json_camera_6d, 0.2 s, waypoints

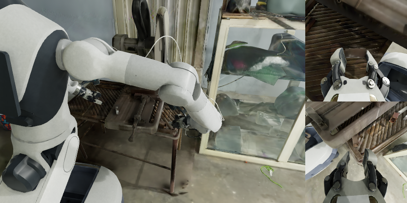R 107 108 1061, -53 9 84, 78 -35 52, 39. L -328 -8 1267, 72 41 57, 34 51 -79, 60. Camera 749, -1 -84 -55
{"right": {"position": [0.107, 0.108, 1.061], "rotation": [-0.341, -0.933, -0.115, 0.778, -0.348, 0.523], "gripper": 0.039}, "left": {"position": [-0.328, -0.008, 1.267], "rotation": [0.611, -0.758, -0.228, 0.336, 0.509, -0.793], "gripper": 0.060}}

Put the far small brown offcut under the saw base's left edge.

{"right": {"position": [0.107, 0.108, 1.061], "rotation": [-0.342, -0.933, -0.116, 0.778, -0.350, 0.522], "gripper": 0.040}, "left": {"position": [-0.317, 0.009, 1.254], "rotation": [0.639, -0.701, -0.316, 0.185, 0.539, -0.822], "gripper": 0.020}}
